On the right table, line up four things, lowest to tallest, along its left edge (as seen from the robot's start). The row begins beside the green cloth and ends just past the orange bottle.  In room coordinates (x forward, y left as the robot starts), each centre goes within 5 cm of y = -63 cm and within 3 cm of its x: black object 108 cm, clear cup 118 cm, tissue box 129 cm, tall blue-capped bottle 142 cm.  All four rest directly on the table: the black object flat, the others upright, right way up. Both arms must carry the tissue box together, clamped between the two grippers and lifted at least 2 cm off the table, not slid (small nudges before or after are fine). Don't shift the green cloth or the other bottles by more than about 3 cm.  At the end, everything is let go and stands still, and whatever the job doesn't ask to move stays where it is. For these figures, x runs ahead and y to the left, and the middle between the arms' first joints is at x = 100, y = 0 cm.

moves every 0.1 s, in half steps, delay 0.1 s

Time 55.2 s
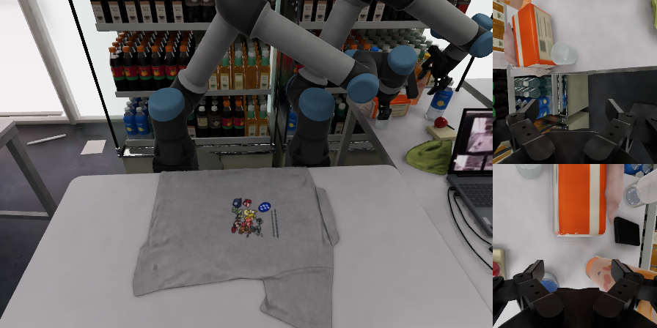C541 R686655555478594526483471594084 L618646496520585549499550414085

L395426260466536501500
L371428274466538504500
L383436301469534504500
L401454360478526503500
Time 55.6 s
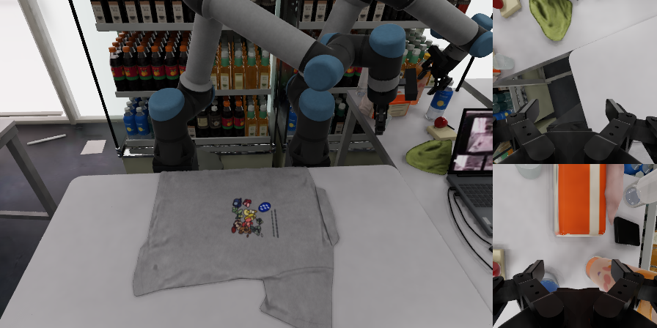C541 R686655555478594525483471594084 L595630444529594519473526407085

L431474413486516502500
L441478426488514503500
L483496482
hold
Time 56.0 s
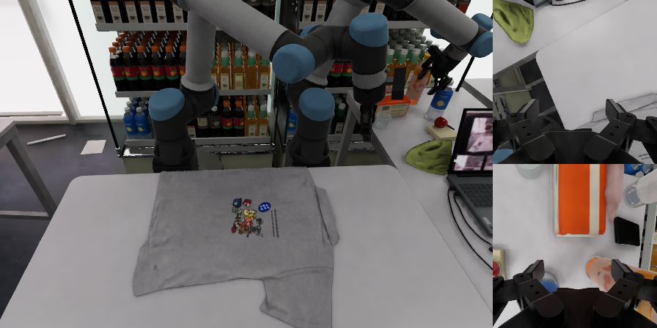C541 R686655555478594525483471594084 L586626433529595510467520408085

hold
hold
R481486511499502504500
R430450535495508514500
R367406561486516525500
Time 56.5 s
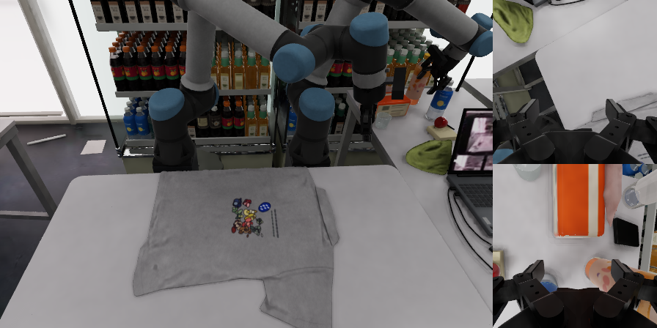C541 R684653556476594525484471594084 L586626433529595510467520408085

R322378570481522531500
R321382558480520530500
R366416536484514521500
R435458515491506508500
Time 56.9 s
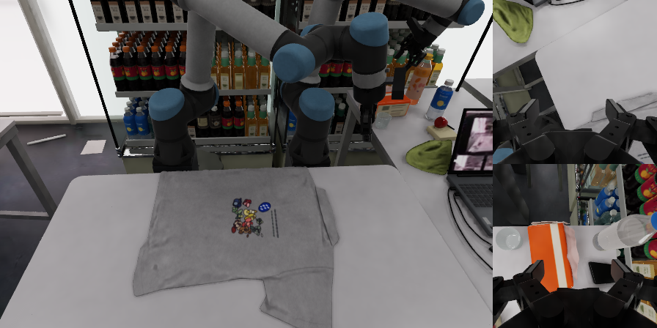C541 R652632568461591518501481598084 L586626433529595510467520408085

R485490503
hold
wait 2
R517514513498496496500
R556546551490484487500
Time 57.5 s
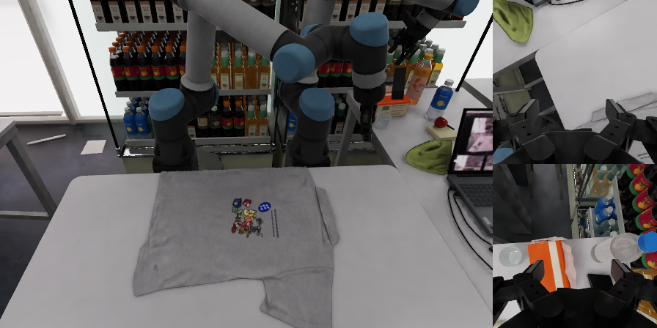C541 R650630568461591517502483598084 L586626433529595510467520408085

R600588606482470474500
R620622649477462464500
R606628658480464464500
R568598621487476475500
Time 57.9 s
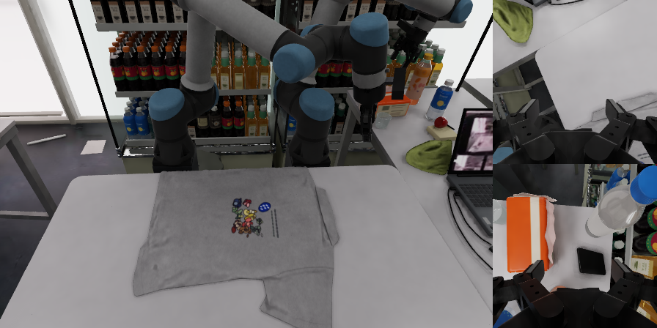C541 R667646587475597501482494598084 L586626433529595510467520408085

R531550562494488488500
R508516516
R500504500
hold
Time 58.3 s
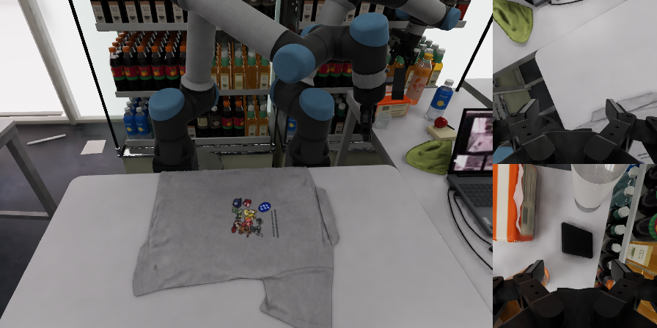C541 R673655598484599495474500597084 L586626433529595510467520408085

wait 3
R497514500
R496524499
R494532498
R494532498
R494532498
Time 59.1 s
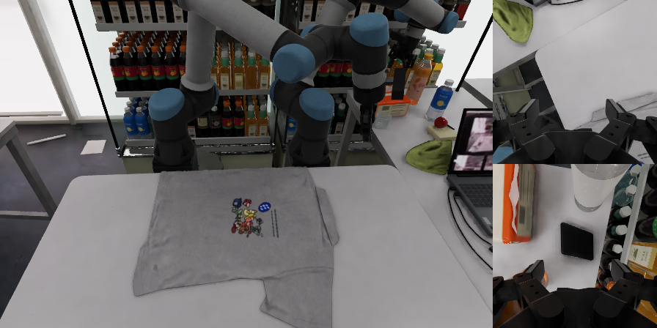C541 R672659598484599495474500597084 L586626433529595510467520408085

R494532498
R494532498
R493534499
R493534499
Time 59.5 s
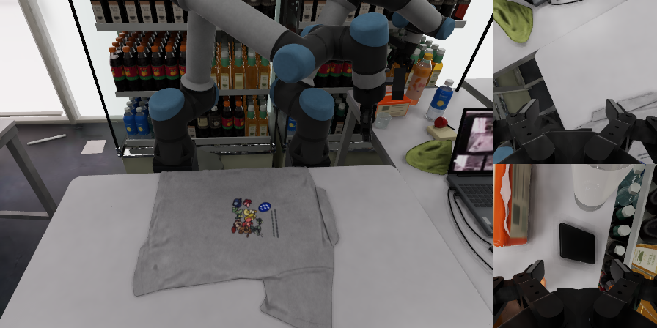C541 R671664598484599495474500597084 L586626433529595510467520408085

R491534498
R492532497
R492532497
R494534498
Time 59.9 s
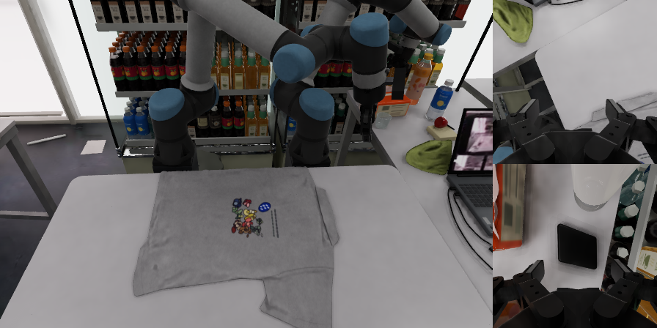C541 R670670598484599495474500597084 L586626433529595510467520408085

R493534499
R493534499
R491532498
R492532497
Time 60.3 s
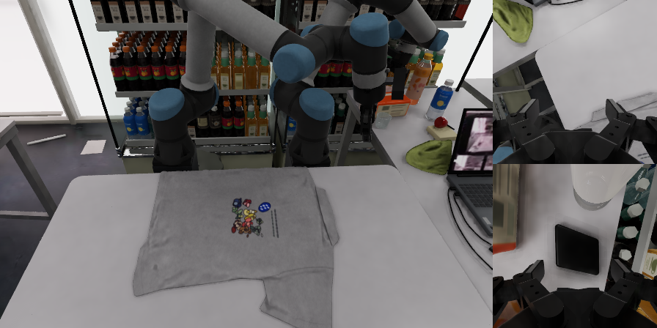C541 R669675598484599495474500597084 L586626433529595510467520408085

R492532497
R494532498
R493530499
R493526499
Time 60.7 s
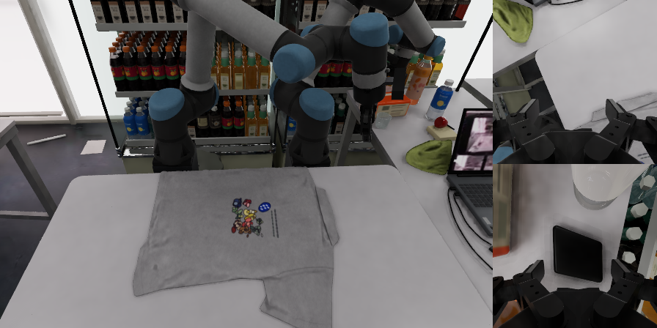C541 R669680597484599495474500597084 L586626433529595510467520408085

R493524499
R496524499
R496526499
R496516499500502500463
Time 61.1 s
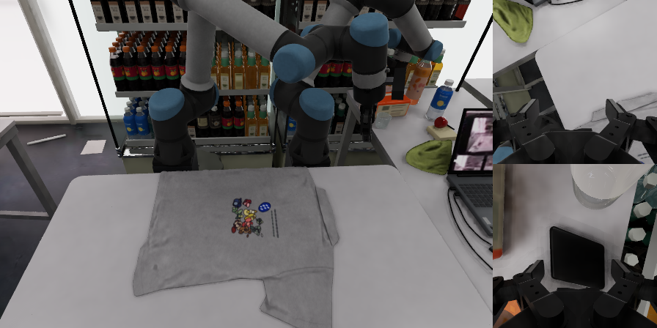C541 R668684597484599495474500597084 L586626433529595510467520408085

R496506499500502500463
R497498500500500500465
R497496500502500501479
R497494500502500501480
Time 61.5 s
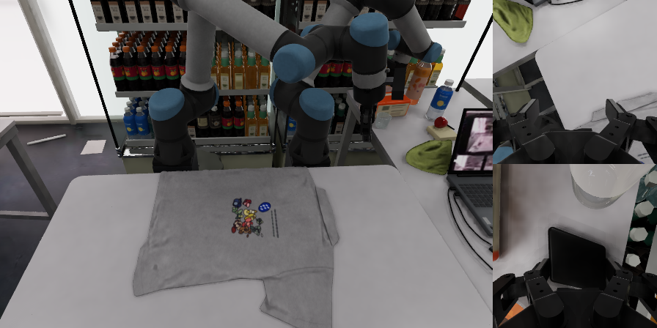C541 R667685597484599495474500597068 L586626433528595510467520408085

R498492499500500500480
R503486500
R504478501
R506468502
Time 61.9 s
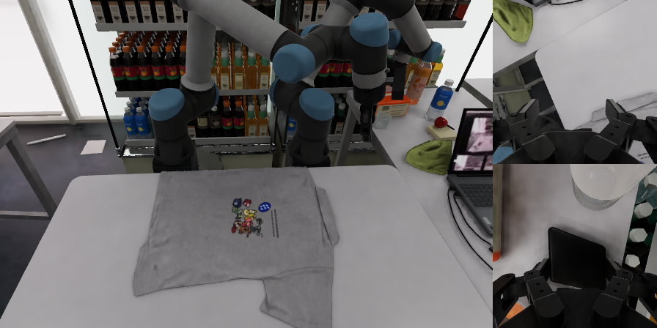C541 R668683597484599495475500597068 L586626433528595510467520408085

R506464502
R509462502
R509462502
R509460502
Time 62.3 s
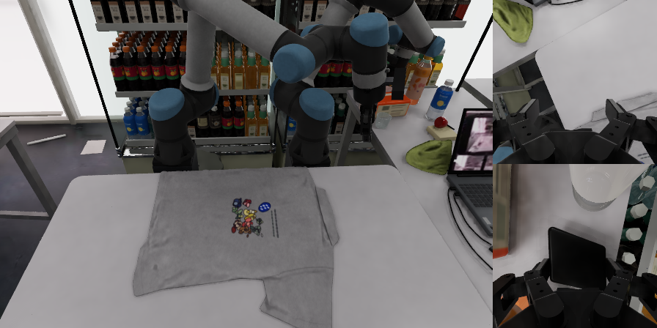C541 R668678597483599495474500597068 L586626433528595510467520408085

R507460501
R507472501
R506486499
R503494500
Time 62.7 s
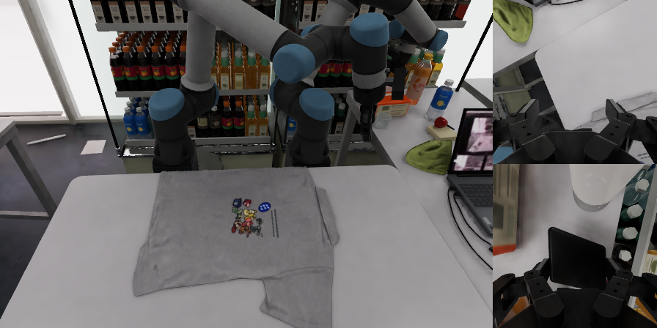C541 R669674598484599495474500597068 L586626433528595510467520408085

R503496500
R503496500
R503496500
R501496498
R501496498
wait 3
R501476493501502498490
R496422479506506492490
R486358459511512486490
R473322446515516481490
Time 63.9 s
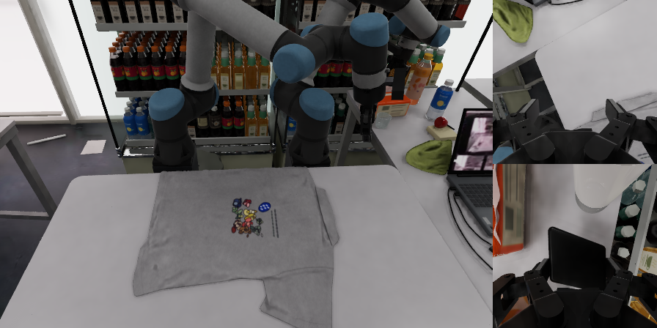C541 R669665596486599498476499597068 L586626433528595510467520408085

R467332444513516483490
R472384458511510486490
R484446478505506494490
R493490492
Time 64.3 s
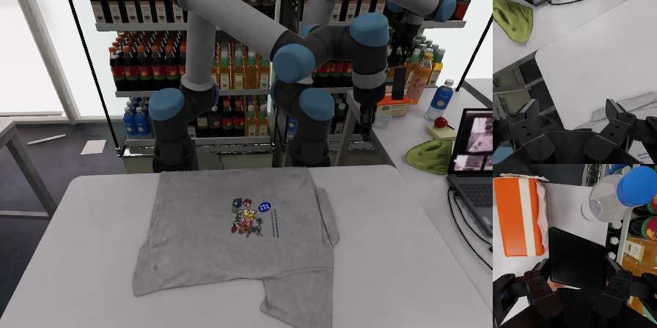C541 R664639587497600506484493598068 L586626433528595510467520408085

R498502499
hold
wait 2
R508512481499504502490
R526538424498516503490
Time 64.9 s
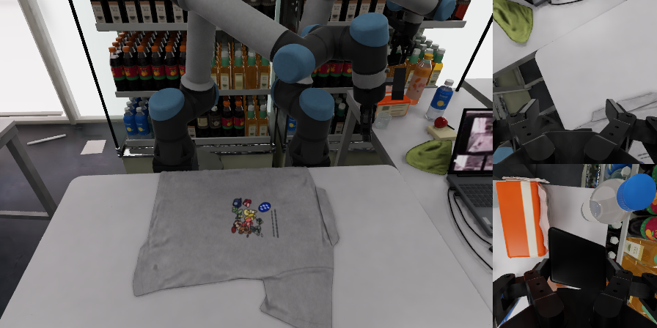C541 R664638586497600506485493599068 L586626433528595510467520408085

R545576347497532508490
R546606277495548509490
R524624238496558512490
R488628225496562515490
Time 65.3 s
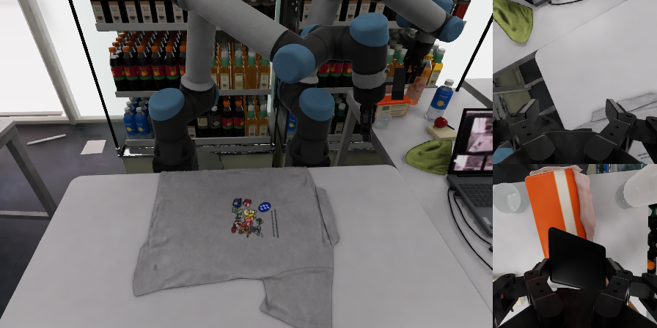C541 R671652558493600505506495600068 L586626433528595510467520408085

R452622242498562516490
R429606285499556514490
R426582341500544510490
R445552404501528506490
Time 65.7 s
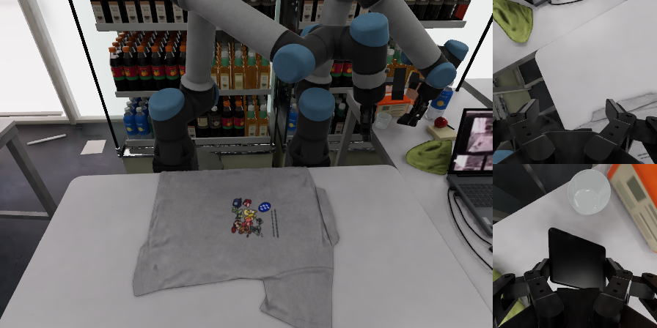C541 R662674514486599507543499590068 L586626433528595510467520408085

R475522458499512502490
R495506491
hold
hold
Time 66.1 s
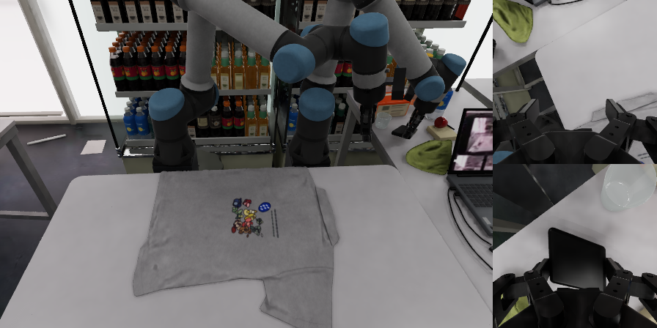C541 R657678505485599508550500586068 L586626433528595510467520408085

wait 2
R499510502
R496520502
R493528502
R492530504
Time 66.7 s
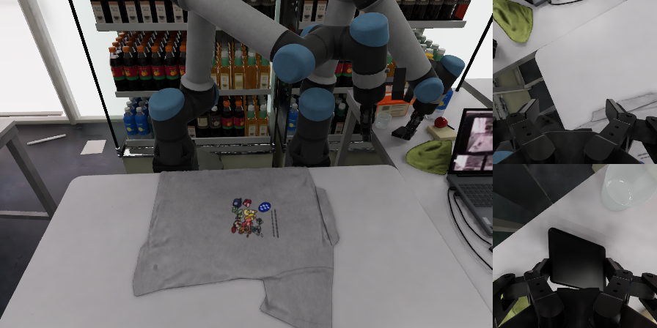C541 R657681506486599508550500586068 L586626433528595510467520408085

R495524504
R495520504
R496514502
R496514502
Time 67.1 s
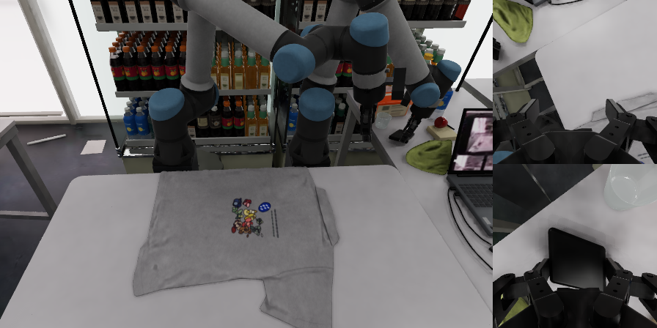C541 R656684506486599508550500586068 L586626433528595510467520408085

R499510502
R499506502
R499502502502500501517
R497502500502500501517
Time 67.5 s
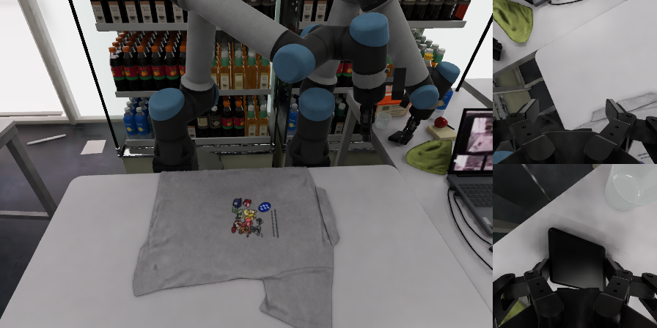C541 R656685506486599508550500586068 L586626433528595510467520408085

R497502500500500500517
R499502502500500500509
R499500502
hold
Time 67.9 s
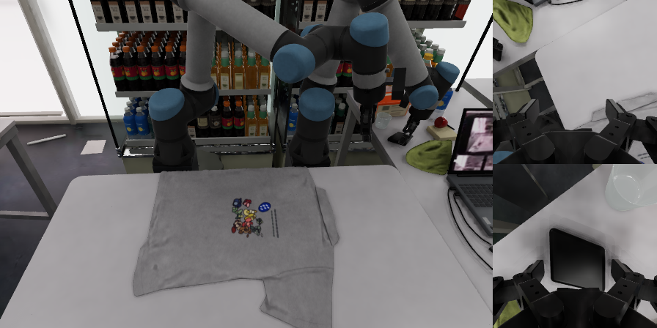C541 R656686506486599509550500586085 L586626433528595510467520408085

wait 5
R501488498
R504478498
R505468496
R508468496
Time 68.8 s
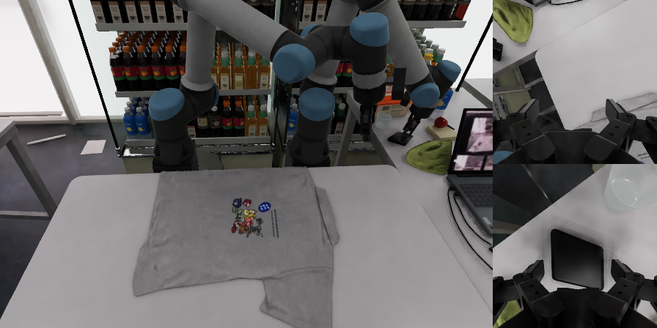C541 R656683506485598509550500586085 L586626433528595510467520408085

R508466496
R508466496
R505466496
R505466496
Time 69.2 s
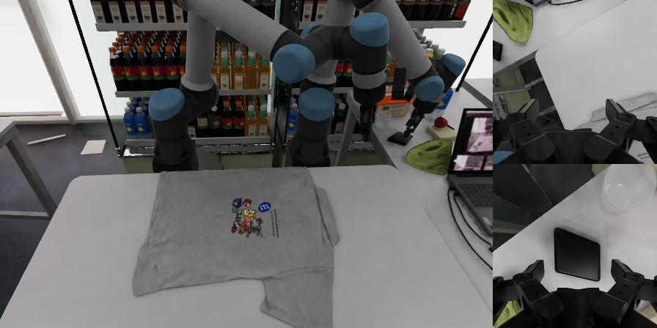C541 R657677506485598509550500586085 L586626433528595510467520408085

R505466496
R507464498
R505464496
R504464498
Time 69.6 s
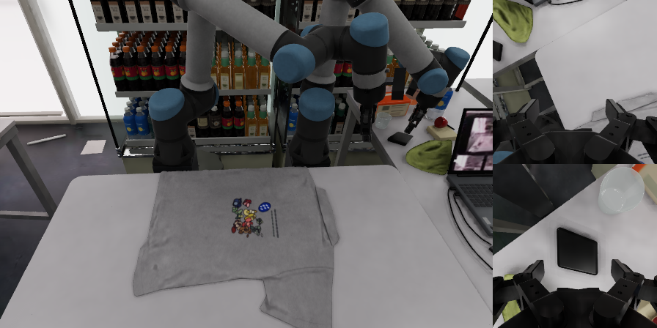C541 R657672505485598509550500586085 L586626433528595510467520408085

R504478498
R503488500
R503498500
hold
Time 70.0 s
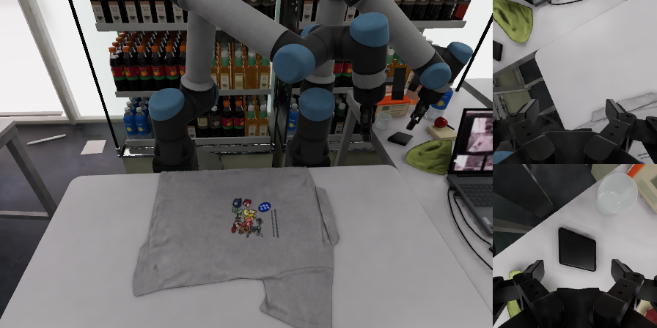C541 R657668505485598509550500586085 L586626433528595510467520408085

hold
hold
hold
hold
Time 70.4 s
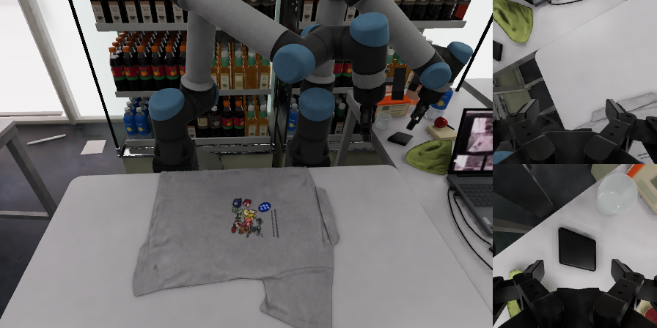C541 R657668505485598509550500586085 L586626433528595510467520408085

hold
hold
hold
hold
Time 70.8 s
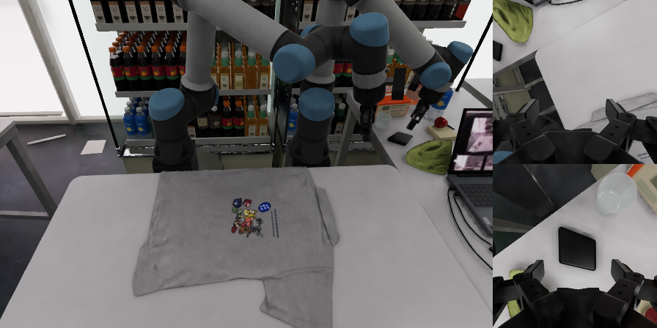C541 R658668505485599509550500586085 L586626433528595510467520408085

hold
hold
hold
hold
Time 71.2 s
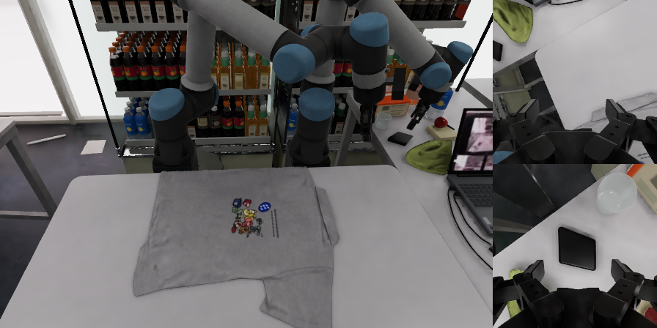C541 R658668505485599509550500586085 L586626433528595510467520408085

done
